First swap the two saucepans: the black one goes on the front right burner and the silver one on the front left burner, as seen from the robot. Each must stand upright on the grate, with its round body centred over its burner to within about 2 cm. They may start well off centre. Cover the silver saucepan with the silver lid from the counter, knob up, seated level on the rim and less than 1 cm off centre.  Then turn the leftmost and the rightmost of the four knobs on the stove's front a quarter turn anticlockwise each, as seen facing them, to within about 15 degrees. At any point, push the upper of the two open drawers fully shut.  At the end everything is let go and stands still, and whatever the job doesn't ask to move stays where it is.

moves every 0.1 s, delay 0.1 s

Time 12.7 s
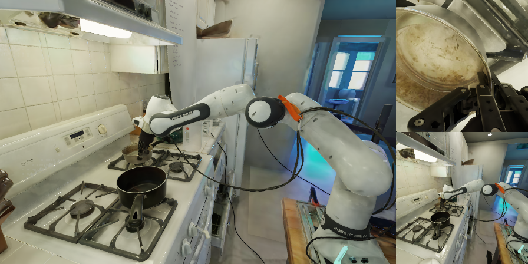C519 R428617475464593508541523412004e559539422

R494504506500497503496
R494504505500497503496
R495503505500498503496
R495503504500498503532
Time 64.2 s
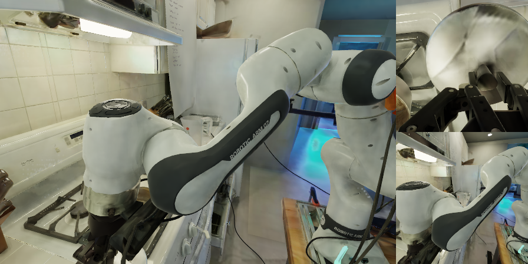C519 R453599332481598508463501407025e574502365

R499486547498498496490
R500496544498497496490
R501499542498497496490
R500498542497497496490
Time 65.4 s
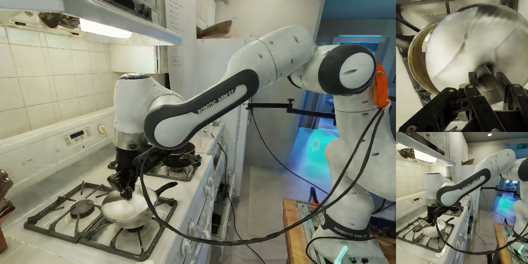C519 R449593378484598510462503408025e575498378

R494505525496496499490
R493506517496496500490
R492511509497497500490
R492514504497497500490
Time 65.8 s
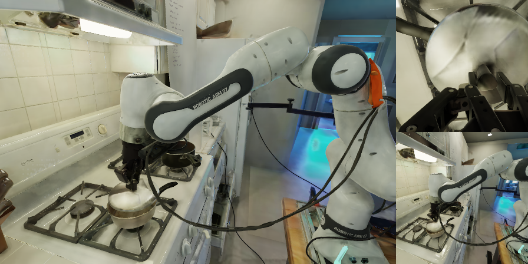C519 R450594387485598509462503408025e575499381

R492515500497497500490
R492513499497497500490
R492512499497497500490
R492511500497497501490
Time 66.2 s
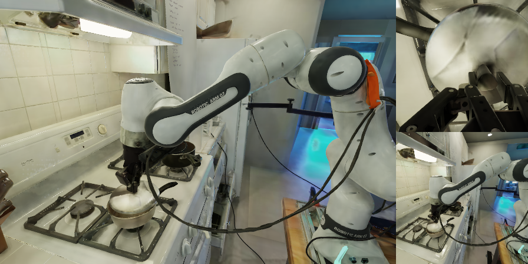C519 R450598388486599509462503408025e574499381

R492511500497497501490
R493508499497497500490
R493507499497497500490
R493507499497496500490
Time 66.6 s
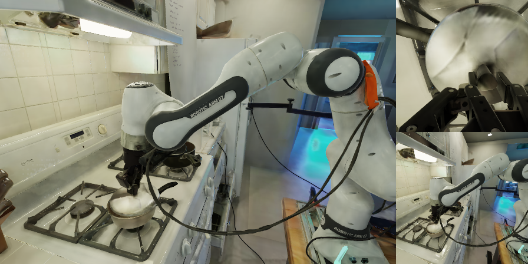C519 R449600389486599509462503408025e573500381

R493505498497496501490
R493505498497497501490
R493505498497497500490
R494505498497497500490
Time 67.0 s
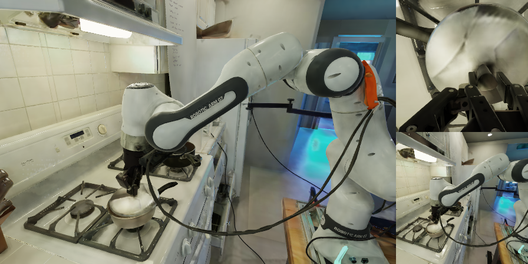C519 R449600389485598509462503407025e573500381

R494505498497497500490
R494505498497497500490
R494505498497497500490
R494505498497497500490
R494504499497498500490
R494504499
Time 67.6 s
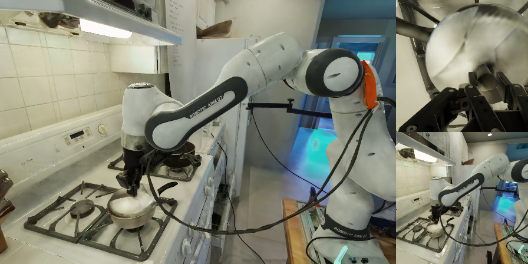C519 R449600389485599508464502407025e573500381

R495503499
R495503499
R495503498
R495503498
R494501498
R494498498
R494498498
R494498498499499499490
R494500498
R495502498
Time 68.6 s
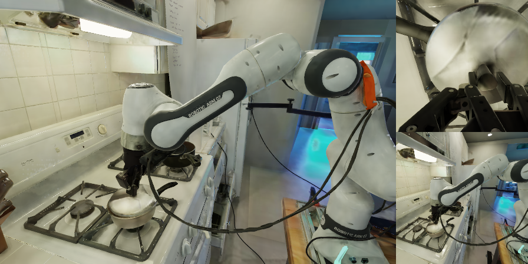C519 R448601389485599506465501406025e573501382

R496503498
R496504498
R496504498
R496504498
R497503498
R497503497
R497502498
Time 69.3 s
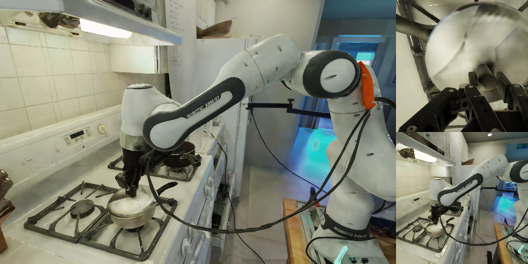C519 R448601389485599506465500406025e572501382

R498502498
R498502498
R499502498
R499502498500500499527
R499502498500500499527
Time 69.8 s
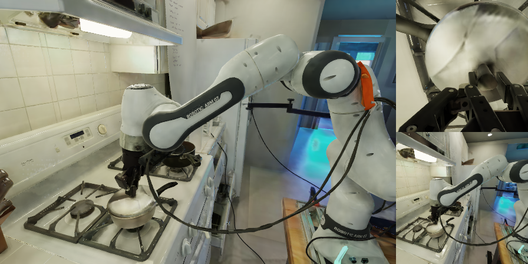C519 R448601389485599506465500406025e572501382

R499502498500500499527
R498500498500500499518
R498497498500500499510
R498496498
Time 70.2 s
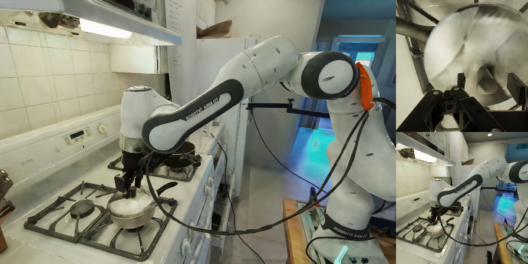C519 R447603389485599506465501406052e571502382

R499496499
R500496499
R500497500
R501497500
R501497500
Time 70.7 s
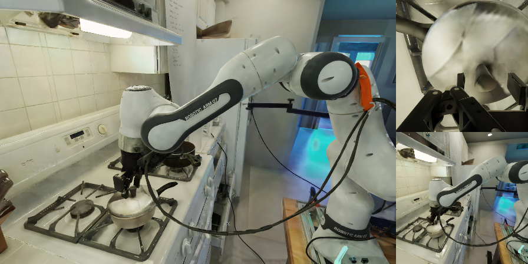C519 R447602388485599506465500406052e571502382

R502498500
R502486500
R502474500
R518464498500501501500
R535459495500502504500
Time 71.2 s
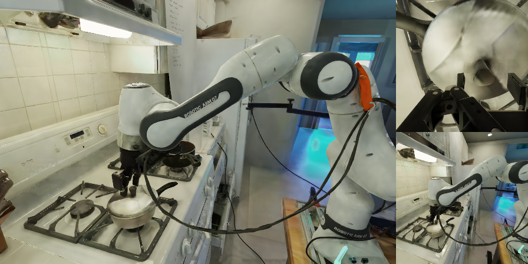C519 R446599388484599506465500406052e573500382

R552469494501503506500
R563481492501503507500
R568493492501504508500
R555499494502504506500
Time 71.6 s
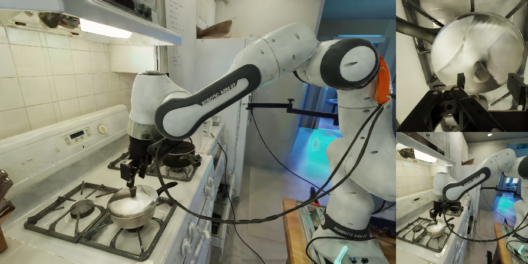C519 R456592387478597506464498407052e583493381

R555501494502504507500
R555500494502504508500
R559501493502504509500
R549499494502503507500
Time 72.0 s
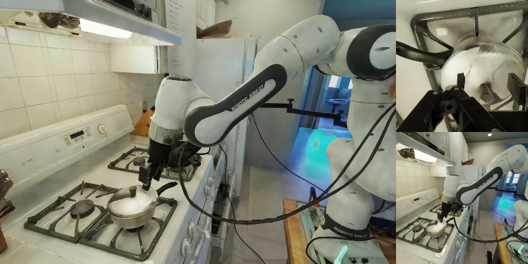C519 R466593386474596507463497407052e594488381

R551500493502503507500
R552501492502503508500
R556504491503504509500
R546503492502503507500
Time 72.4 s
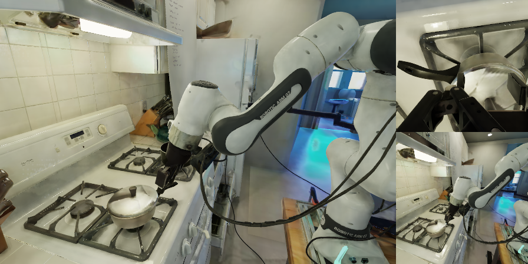C519 R479594384467594510461496408052e606484381

R545509491503502505500
R543514491505501505500
R545521490507501505500
R542529488509500503500
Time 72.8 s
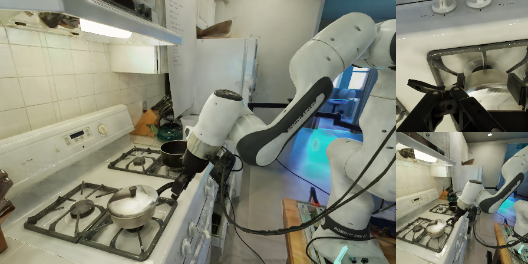C519 R490599381464592515462500408052e613483380

R537535487510500501500
R531537487511499500500
R524540487511499499500
R519544488510498498500
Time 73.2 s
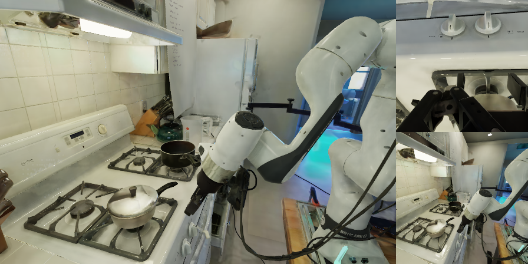C519 R499609377464590525464511407052e612483378

R516547489510499497500
R510535494507500497500
R507535496503500497500
R505536498499499498500
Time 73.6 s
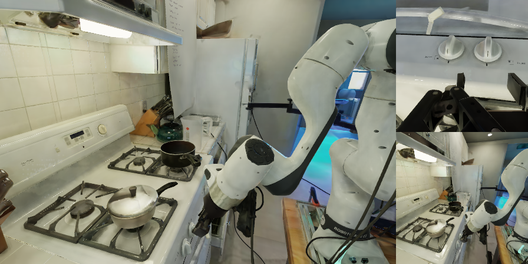C519 R504622373466589530468519407052e604485378

R506540498498499497500
R505533497497499498500
R504532496493499498500
R503528497490499499500
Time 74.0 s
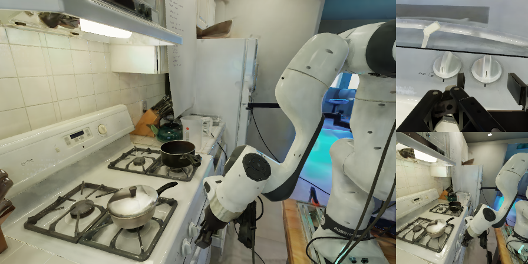C519 R506631373469591529471519406052e597487380

R503526499489499499500
R504524500490499499500
R503518499493500500500
R502515498493500500500
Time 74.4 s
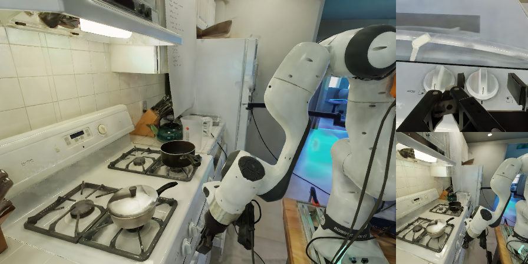C519 R507638373470593519473511404052e591489383

R502512497493500500500
R502511498493500500500
R503511499493500500500
R503509499494500500500
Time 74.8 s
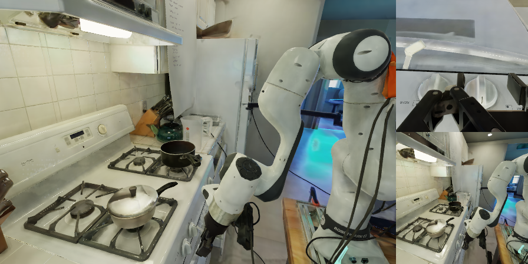C519 R507641372471594515474507404052e587491385

R503509499494500500500
R503509499494500500500
R503507499495501500500
R503505499496501500500
